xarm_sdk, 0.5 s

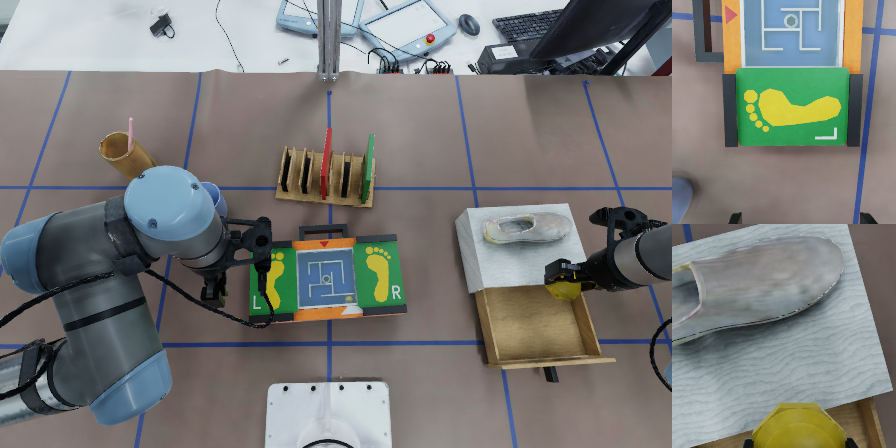R 312 -494 134, 0 0 -100, -22 -98 0, 68. L 334 193 196, -1 11 -99, -100 -5 0, 88. Camera 191 -3 820, 35 -2 -94, -2 -100 2
right.set_servo_cartesian([312.2, -494.4, 134.0, -179.9, 0.2, -12.7])
right.set_gripper_position(658)
left.set_servo_cartesian([333.6, 193.2, 195.9, 179.9, 6.2, -86.9])
left.set_gripper_position(850)

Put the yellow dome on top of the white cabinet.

right.set_servo_cartesian([343.1, -516.4, 131.5, -180.0, 0.3, -12.8])
right.set_gripper_position(272)
left.set_servo_cartesian([333.7, 193.3, 195.8, 179.9, 6.1, -86.9])
